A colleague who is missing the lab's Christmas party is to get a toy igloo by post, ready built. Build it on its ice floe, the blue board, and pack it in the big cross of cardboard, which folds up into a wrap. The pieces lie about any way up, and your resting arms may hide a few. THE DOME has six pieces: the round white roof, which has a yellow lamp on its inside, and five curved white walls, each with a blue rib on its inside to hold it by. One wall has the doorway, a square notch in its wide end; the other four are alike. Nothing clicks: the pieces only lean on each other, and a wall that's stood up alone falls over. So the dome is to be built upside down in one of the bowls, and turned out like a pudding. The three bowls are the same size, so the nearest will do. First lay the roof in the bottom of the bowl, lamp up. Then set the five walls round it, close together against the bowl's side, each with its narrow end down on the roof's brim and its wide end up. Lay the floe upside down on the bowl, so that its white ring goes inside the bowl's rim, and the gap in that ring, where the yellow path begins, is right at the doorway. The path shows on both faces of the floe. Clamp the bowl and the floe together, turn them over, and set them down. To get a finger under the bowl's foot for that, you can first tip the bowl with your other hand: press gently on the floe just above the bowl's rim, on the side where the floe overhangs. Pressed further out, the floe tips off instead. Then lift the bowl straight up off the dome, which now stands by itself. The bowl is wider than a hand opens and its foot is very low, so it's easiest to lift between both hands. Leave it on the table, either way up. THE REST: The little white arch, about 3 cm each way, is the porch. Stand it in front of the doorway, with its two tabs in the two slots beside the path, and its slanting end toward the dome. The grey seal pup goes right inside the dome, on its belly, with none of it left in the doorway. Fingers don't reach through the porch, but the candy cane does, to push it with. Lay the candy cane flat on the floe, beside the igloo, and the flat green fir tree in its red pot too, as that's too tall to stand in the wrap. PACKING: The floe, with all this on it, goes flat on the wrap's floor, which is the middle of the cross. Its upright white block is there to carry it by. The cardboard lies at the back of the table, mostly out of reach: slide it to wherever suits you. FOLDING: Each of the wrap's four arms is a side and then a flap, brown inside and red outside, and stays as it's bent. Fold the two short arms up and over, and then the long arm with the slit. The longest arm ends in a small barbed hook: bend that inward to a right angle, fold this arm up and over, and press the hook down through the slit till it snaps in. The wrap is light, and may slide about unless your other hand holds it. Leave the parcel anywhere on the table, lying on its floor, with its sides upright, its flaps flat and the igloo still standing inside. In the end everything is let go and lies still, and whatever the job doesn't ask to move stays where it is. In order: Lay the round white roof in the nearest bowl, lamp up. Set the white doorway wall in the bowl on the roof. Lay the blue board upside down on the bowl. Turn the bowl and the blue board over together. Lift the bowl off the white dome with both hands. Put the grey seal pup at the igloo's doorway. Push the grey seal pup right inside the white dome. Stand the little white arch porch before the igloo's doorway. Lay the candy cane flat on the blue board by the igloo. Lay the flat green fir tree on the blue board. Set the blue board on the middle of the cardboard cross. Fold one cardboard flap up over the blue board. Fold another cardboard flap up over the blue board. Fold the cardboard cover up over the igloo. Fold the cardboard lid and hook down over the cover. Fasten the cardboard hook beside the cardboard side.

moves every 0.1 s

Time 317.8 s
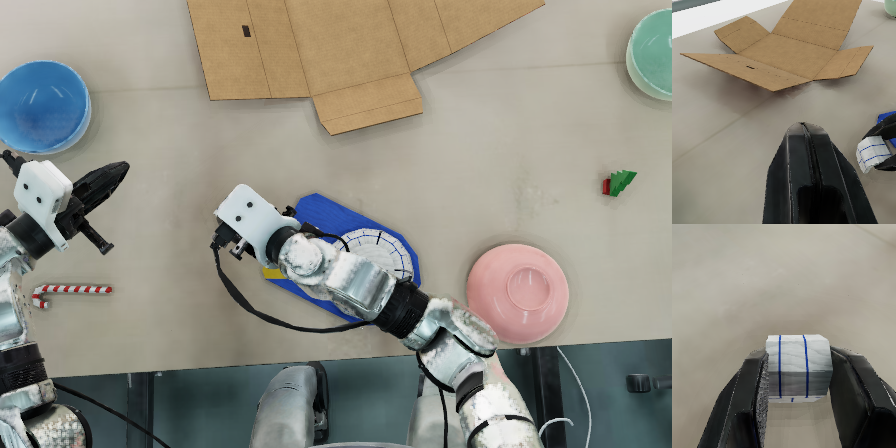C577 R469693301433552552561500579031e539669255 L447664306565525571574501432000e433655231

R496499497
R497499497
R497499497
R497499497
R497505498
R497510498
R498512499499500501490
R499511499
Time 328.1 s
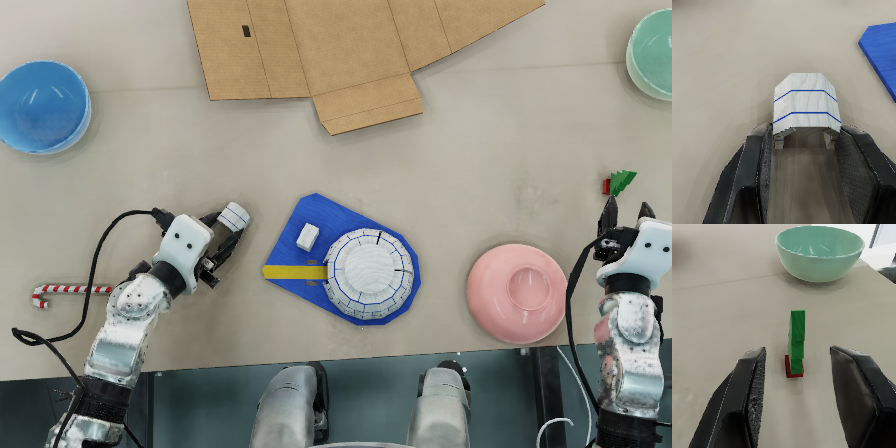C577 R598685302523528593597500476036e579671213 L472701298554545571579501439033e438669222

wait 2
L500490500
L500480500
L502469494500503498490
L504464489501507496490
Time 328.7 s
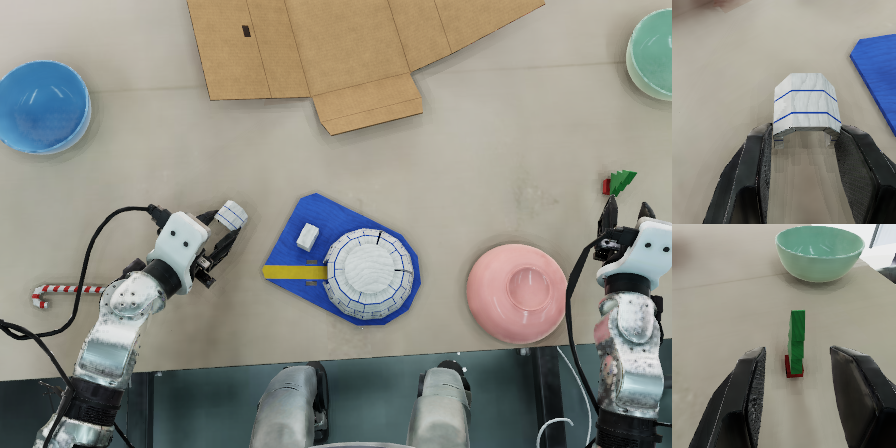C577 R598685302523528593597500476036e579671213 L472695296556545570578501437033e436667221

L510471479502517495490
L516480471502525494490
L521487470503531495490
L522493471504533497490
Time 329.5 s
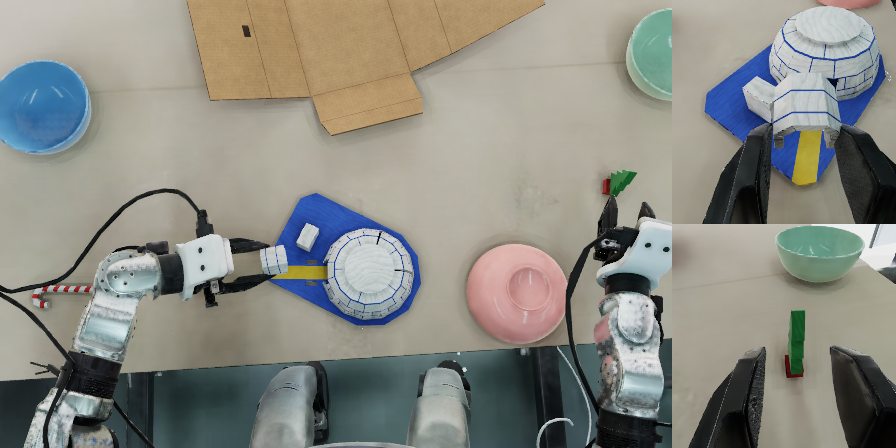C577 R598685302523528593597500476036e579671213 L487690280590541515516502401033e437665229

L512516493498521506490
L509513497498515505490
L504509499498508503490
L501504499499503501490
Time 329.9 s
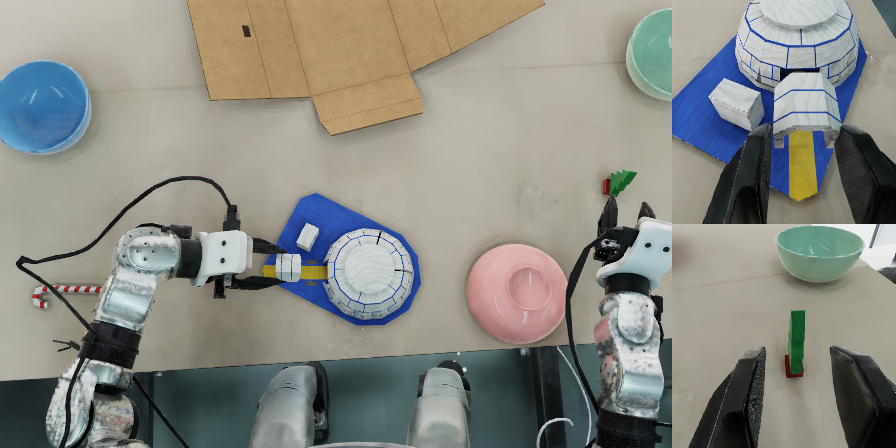C577 R598685302523528593597500476036e579671213 L489694280589546499499500400033e441667236

hold
L501498500
L501498500
L501498500
L501498500
L501498500
L501498500
L501498500
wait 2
L505502500
L508505500
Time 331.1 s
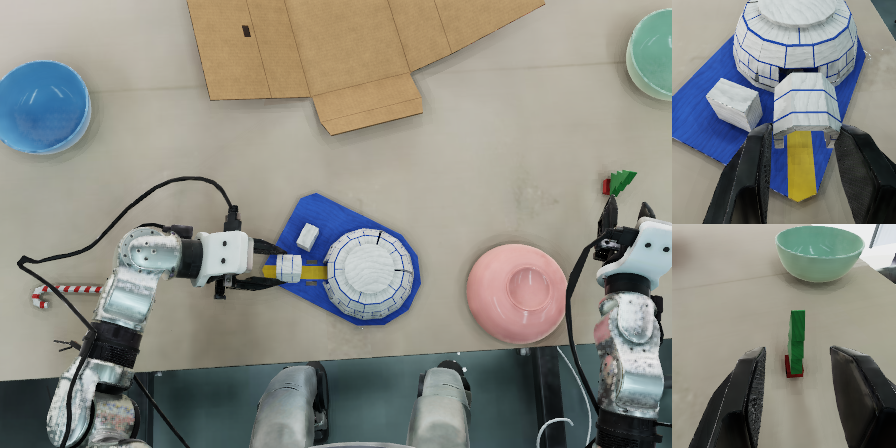C577 R598685302523528593597500476036e579671213 L490694279589545498498500400033e442667236

L511508500
L510510500
L506508500
L505507501
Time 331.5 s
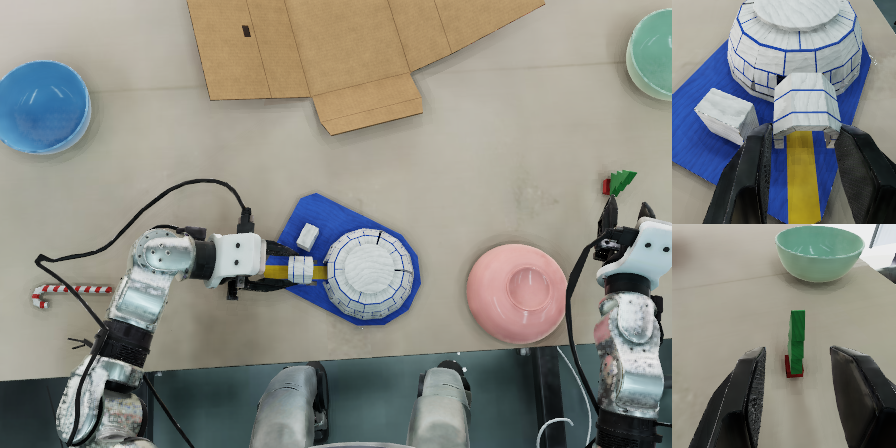C577 R598685302523528593597500476036e579671213 L493696279589545498497500400033e443668237

L506507501
L507507500
L506506501
L507506500
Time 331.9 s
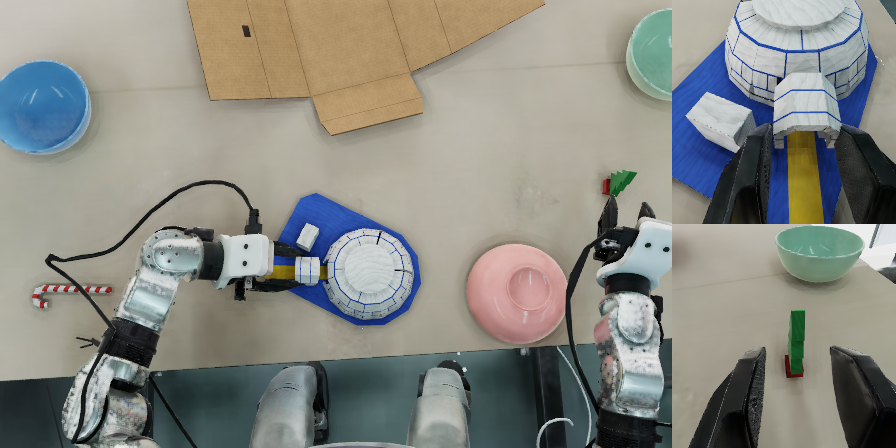C577 R598685302523528593597500476036e579671213 L496698279589545498498500400033e444669237

L507505500
L506504500
L504503500
L502502501
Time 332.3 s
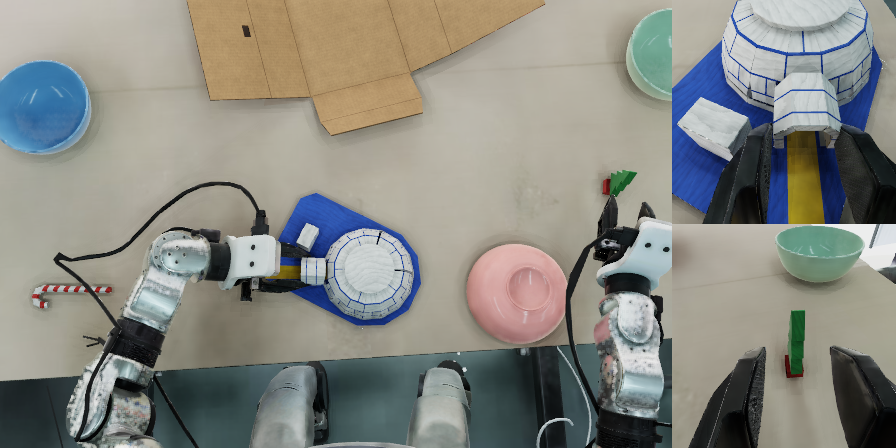C577 R598685302523528593597500476036e579671213 L497699279589545498498500400033e445670237

L501502501
hold
hold
hold
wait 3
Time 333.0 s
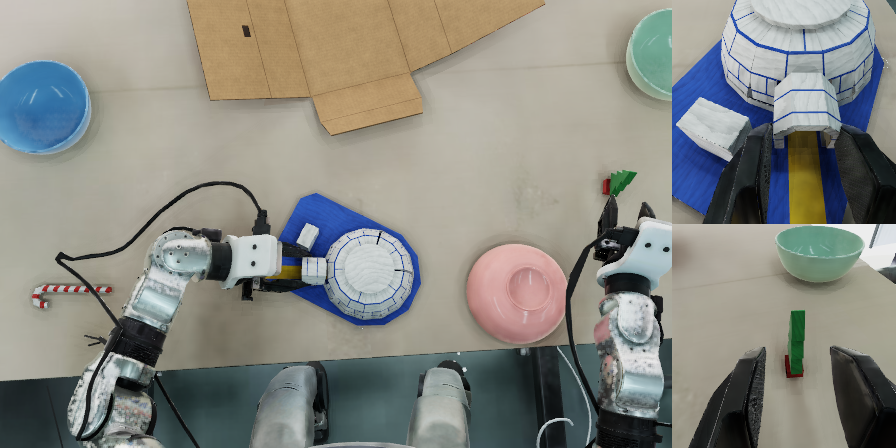C577 R598685302523528593597500476036e579671213 L497699279589545498498500400033e445670237

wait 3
L500501500501499500490
L500501500
L500501500
L499502499
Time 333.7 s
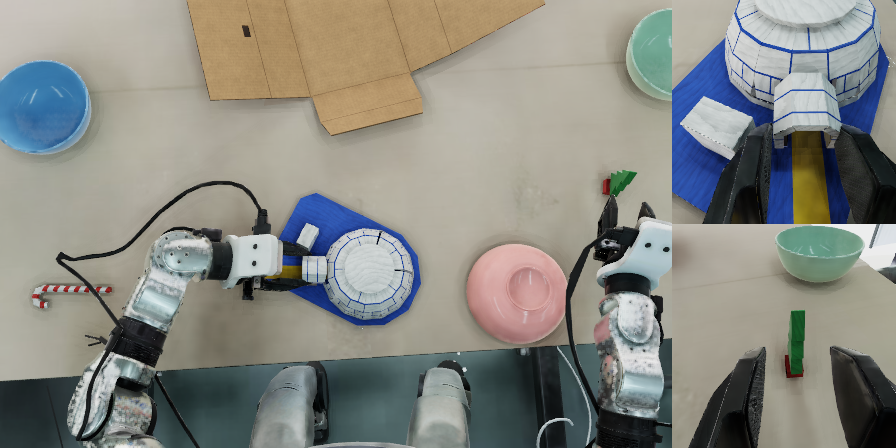C577 R598685302523528593597500476036e579671213 L498699280589546499499501400033e445670237

L499503499
L500504499
L500504498
L500504498
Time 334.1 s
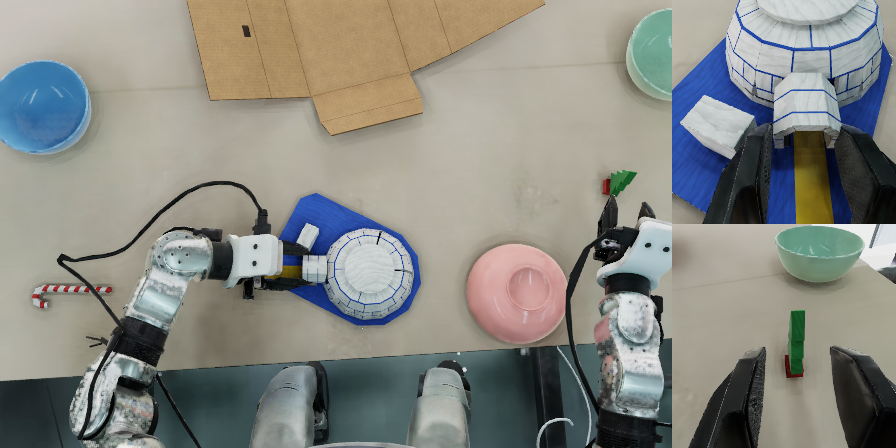C577 R598685302523528593597500476036e579671213 L498700280589545500499502400033e445670237

L499505498
L499505498
L499505498
L499505498
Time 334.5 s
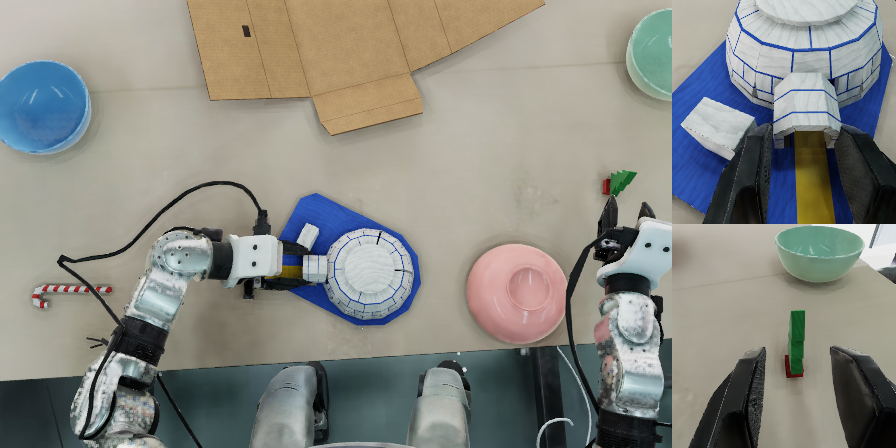C577 R598685302523528593597500476036e579671213 L498700280590545500498503400033e446671238

L499504498
L499504498
L499504498
L499504498
L499505498
L499504498
L499504498
L499503497
L499502497
L498502497
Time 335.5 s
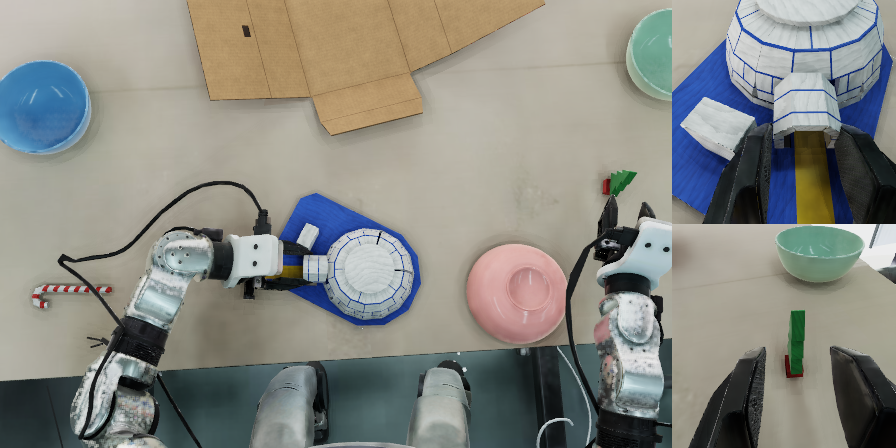C577 R598685302523528593597500476036e579671213 L498700280589545500499502400033e446671238

L498502497
L498502497
L498502497
L498502497
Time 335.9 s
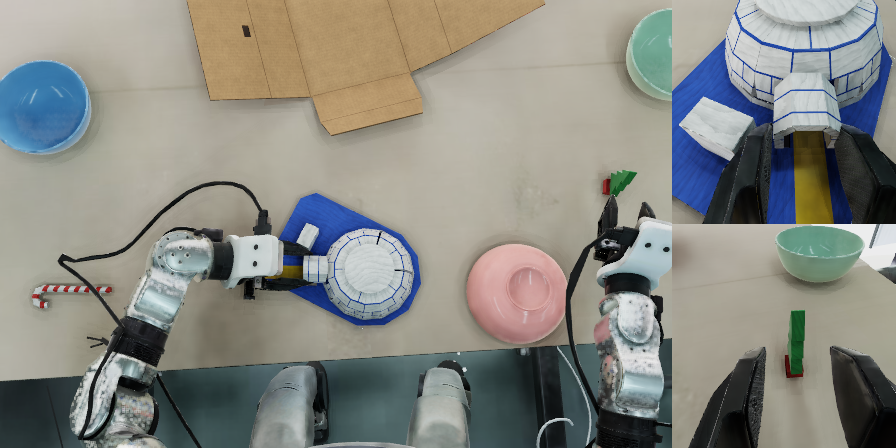C577 R598685302523528593597500476036e579671213 L498700280589545500499502400033e445670237

L498502497
L498502497
L498502497
L498502498
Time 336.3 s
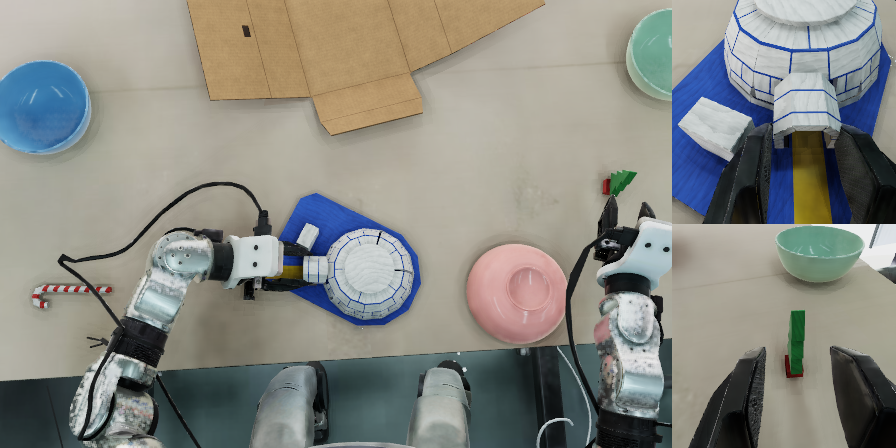C577 R598685302523528593597500476036e579671213 L498700280589545500499502400033e445670237

L498502498
L498502498
L498502498
L498502498
L498502498
L498502498
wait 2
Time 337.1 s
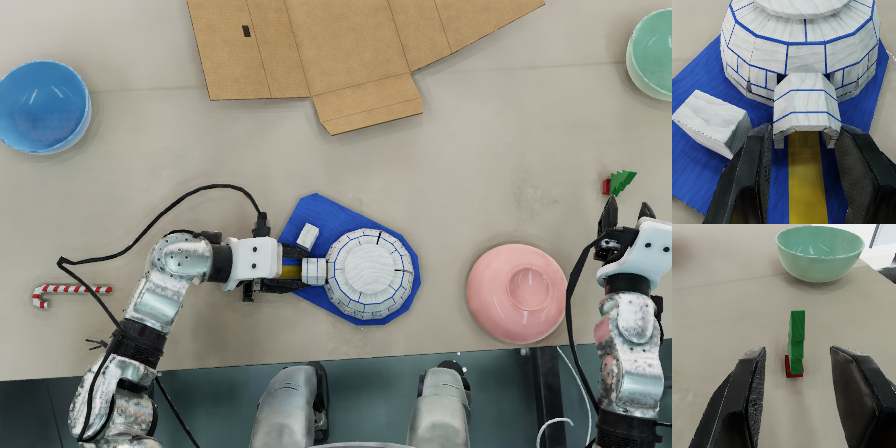C577 R598685302523528593597500476036e579671213 L497700279589545499499501400033e445671237

hold
L500500500
L500501501
hold
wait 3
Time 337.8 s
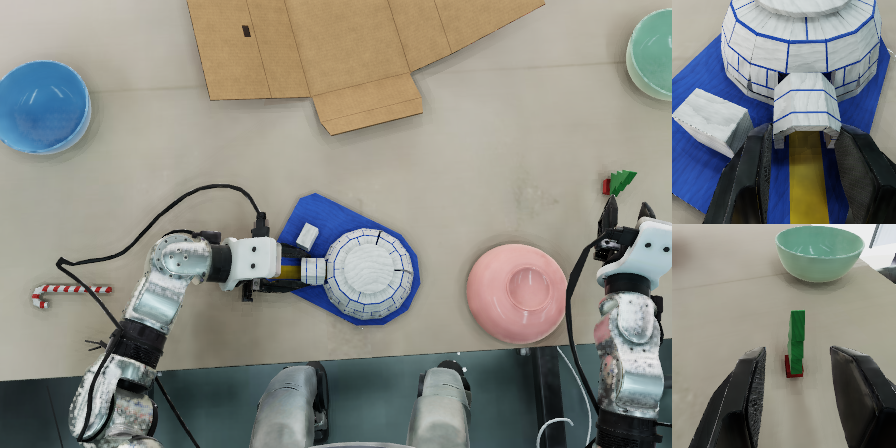C577 R598685302523528593597500476036e579671213 L497701279589545500499501400033e445671237

hold
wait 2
L501500500500500500514
L501500500500500500505
hold
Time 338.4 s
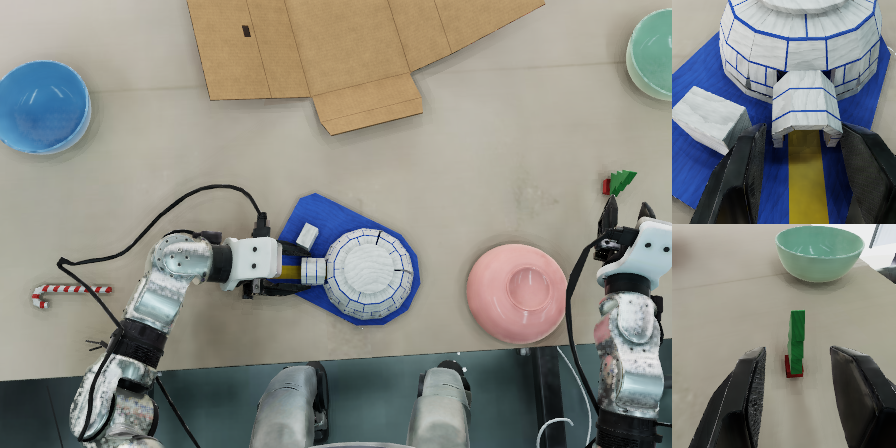C577 R598685302523528593597500476036e579671213 L497701279589546499499501400040e445671237

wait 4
L500499500
hold
L497497500
L493495500
L488490500
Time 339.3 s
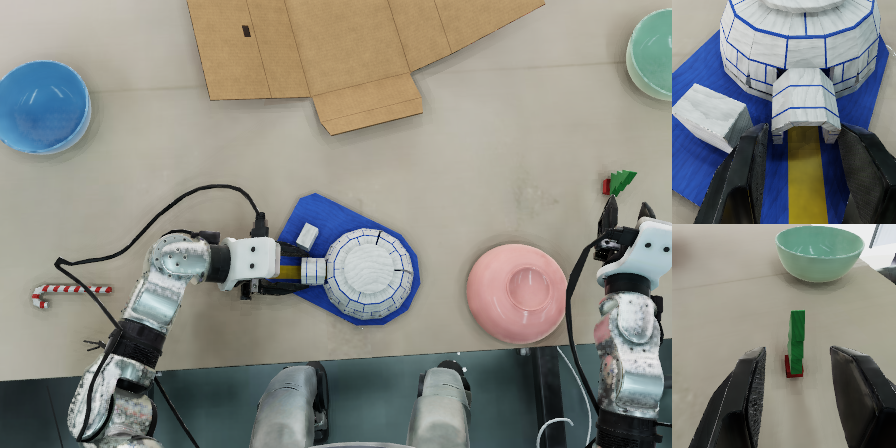C577 R598685302523528593597500476036e579671213 L496700279589546499499501400038e445670237

L484486501
L480482501
L476479501
L483484501
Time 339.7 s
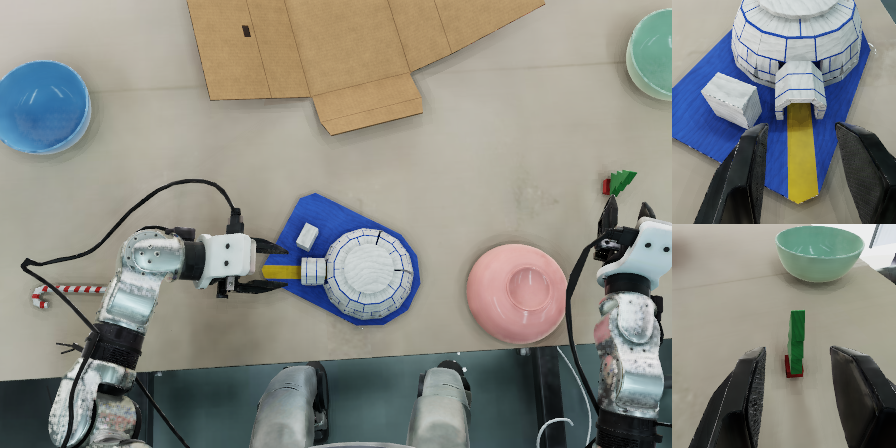C577 R598685302523528593597500476036e579671213 L489695279589546499499501400038e442667236

L492491501
L498496500
L498497501
L498497501
L498498501
L498498501
L498498501
L498498501
L498498501
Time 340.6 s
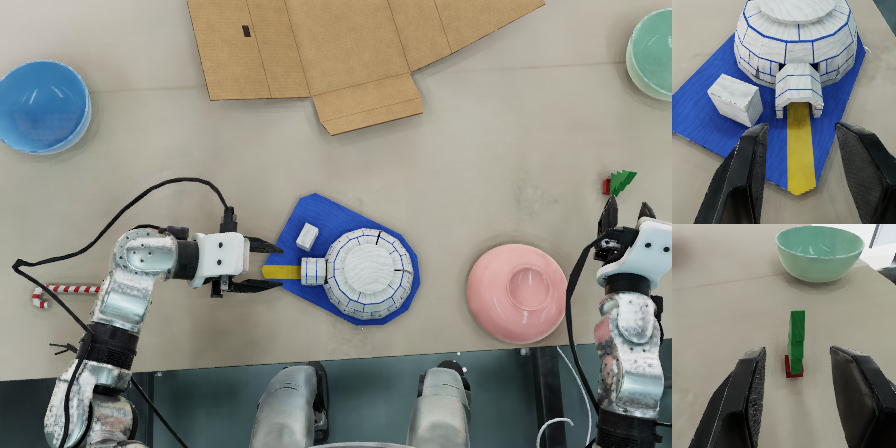C577 R598685302523528593597500476036e579671213 L488694279589546499499501400038e441666236

L498498501
L499499500
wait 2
L485491499498497501500
L472483498496494501500
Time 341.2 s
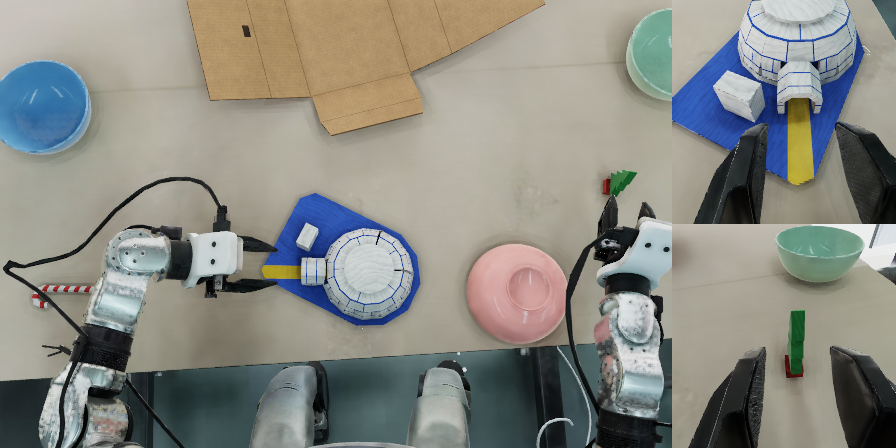C577 R598685302523528593597500476036e579671213 L485692279589546501501500400038e439665234

L452485495491488503500
L441492493488482503500
L431497493488477505505
L428498495489474506505
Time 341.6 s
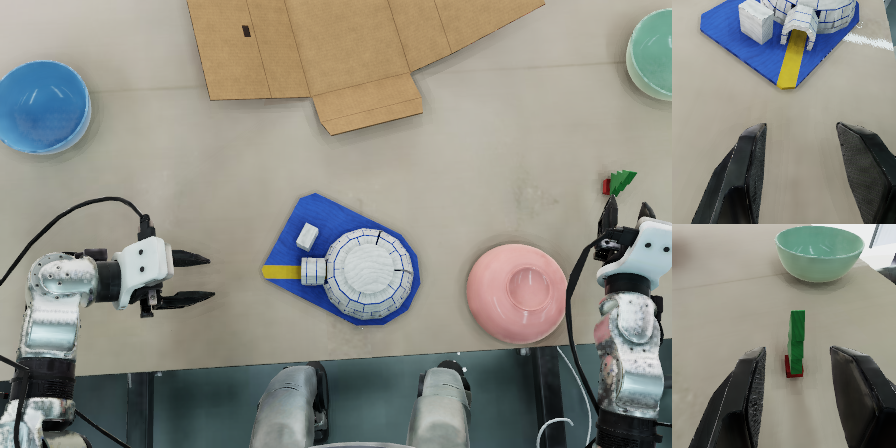C577 R598685302523528593597500476036e579671213 L464690275584553513524486404041e433657226

L425498496492473508505
L424499496494472510500
L423500495497472512500e493476486
L422500494499472515500e495479490
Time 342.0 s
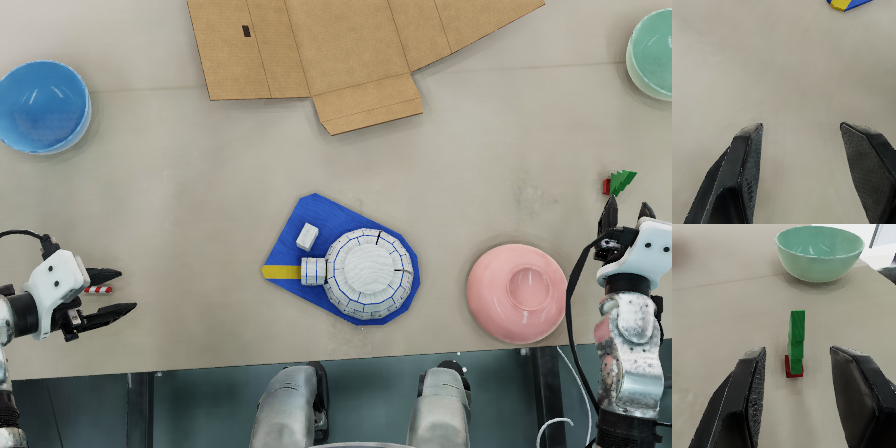C577 R598685302523528593597500476036e579671213 L438690272569565533555484418044e430650220

L429502494500474516500
L435504493500477515500
L446500496502482514500
L452501494501485514500
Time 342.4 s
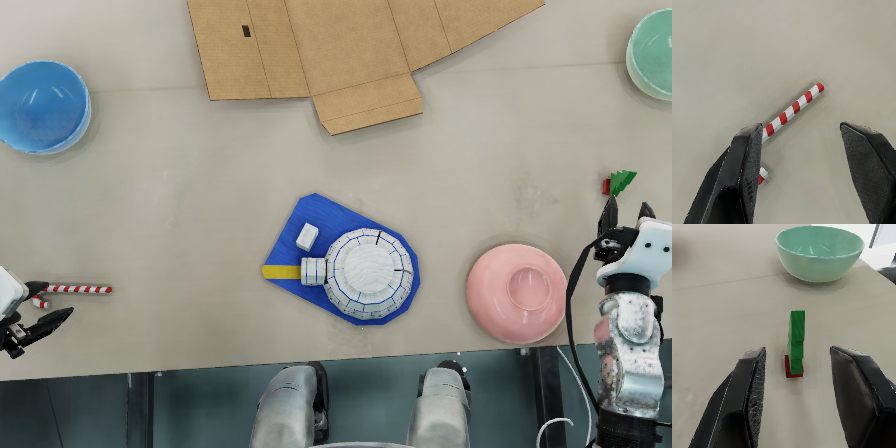C577 R598685302523528593597500476036e579671213 L419691271547573549575495434044e429647219

L470501494500491510500
L482501495499495506500
L491501496499498503500
L492501496499498503500
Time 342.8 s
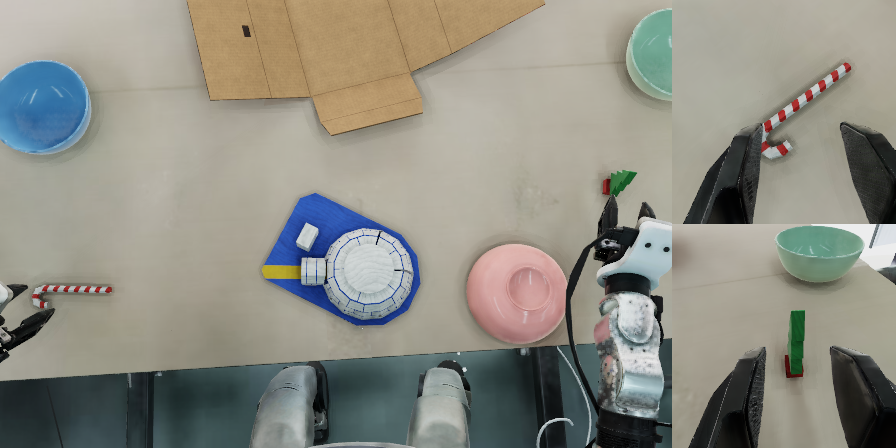C577 R598685302523528593597500476036e579671213 L414690270541575552579500438044e429646219

L494502496498499502500
L495502496
L495501496
L495504494497499502500
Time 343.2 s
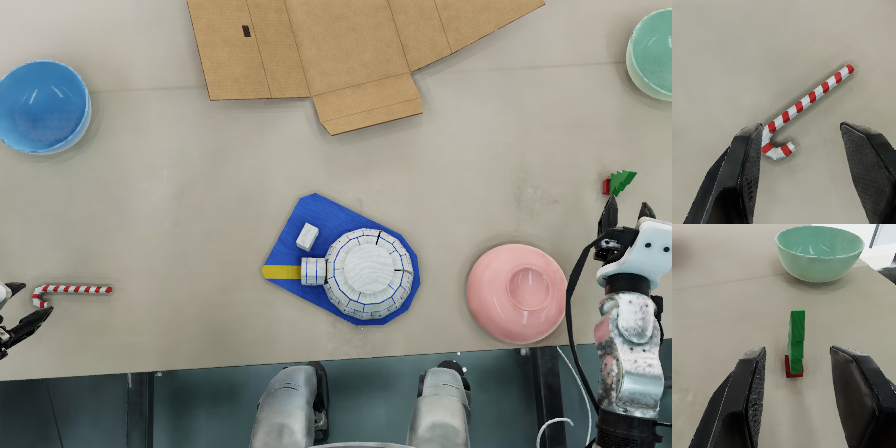C577 R598685302523528593597500476036e579671213 L414690271540575552579501438044e429646219

L495504494498499502500
L495504494498498502500
L495503495
L496499498
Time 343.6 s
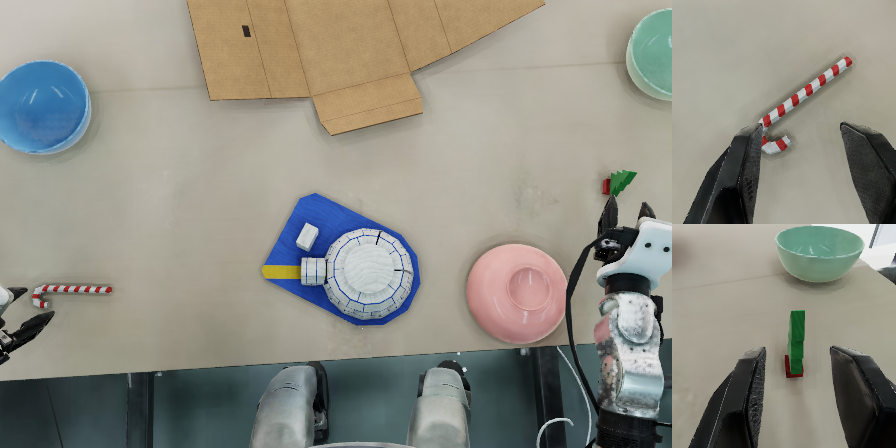C577 R598685302523528593597500476036e579671213 L414691270540576552579500439044e429646218

L495499498
L495499498
L494500497
L494500497
L495500497
L495500497
L495500497
L495500497
L495500497
L495500497
L495500497
L495500497
L495500497
L496510500
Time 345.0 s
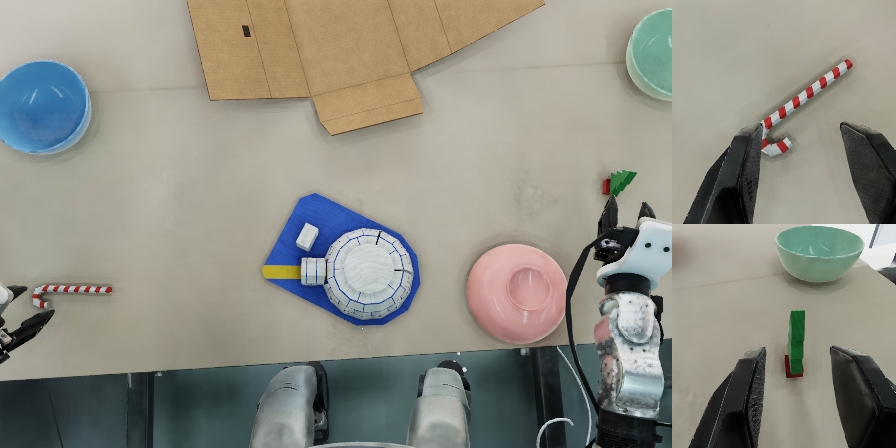C577 R598685302523528593597500476036e579671213 L414691270540575552579500439044e429647218

L498517504498499501500
L498518502
L497520497496499502500
L498518497497500502500
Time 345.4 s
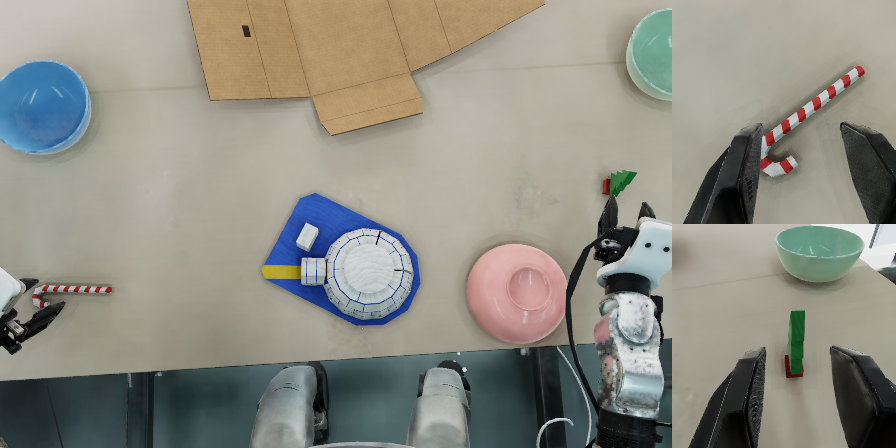C577 R598685302523528593597500476036e579671213 L415696273541574553578500438044e430650221

L499516500498500502500
L496512498497499502500
L497511497497499502500
L498511498497499502500
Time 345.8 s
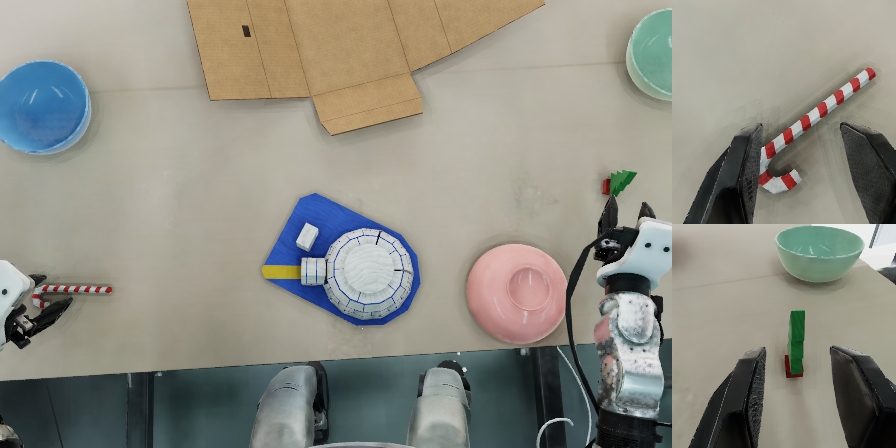C577 R598685302523528593597500476036e579671213 L416698274541574553578500438044e431652223

L499511498497499502500
L498509498497499502500
L498509498497499502500
L499510499
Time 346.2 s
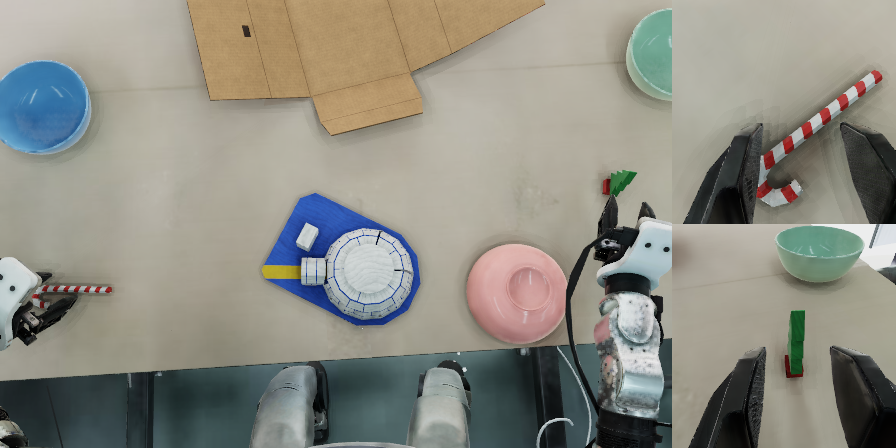C577 R598685302523528593597500476036e579671213 L417700276541575552578501438044e431653224

L498509498
L497506496
L496505495498499501460
L496504495498499501460
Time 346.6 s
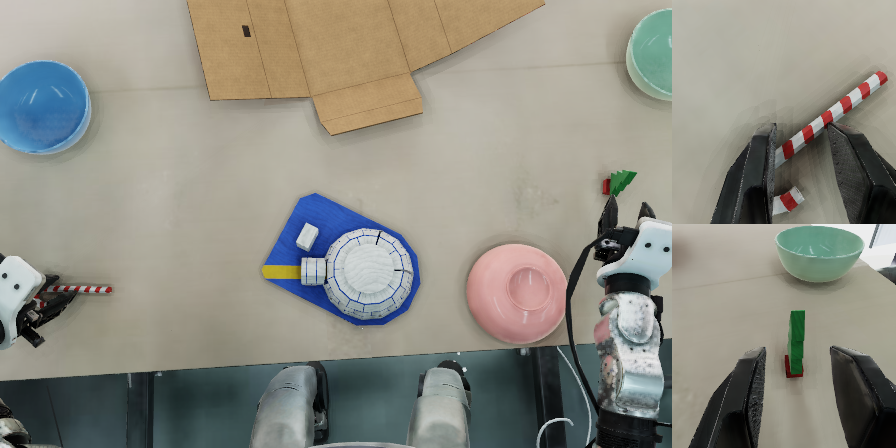C577 R598685302523528593597500476036e579671213 L417701276541575552579500438029e431654224

L495503495498499501471
L496504495498499501491
L496504495497499501500
L497504495
